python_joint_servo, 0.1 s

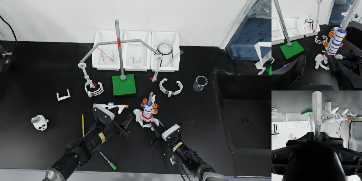R joints 16 111 -39 -25 -54 14, 408 -93 94, 77 60 -23, -61 79 4, 8. L joints -28 95 -58 48 -12 -54, 410 45 196, 74 -55 -38, -54 -83 13, 46. Camera 170 -13 839, 47 2 -88, 4 -100 0
right.servo_j([0.282, 1.940, -0.681, -0.439, -0.950, 0.251])
right.gripper.move(0.008)
left.servo_j([-0.484, 1.651, -1.005, 0.840, -0.212, -0.950])
left.gripper.move(0.046)

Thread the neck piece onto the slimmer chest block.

right.servo_j([0.291, 1.968, -0.684, -0.420, -1.004, 0.206])
right.gripper.move(0.000)
left.servo_j([-0.490, 1.703, -1.049, 0.864, -0.035, -1.018])
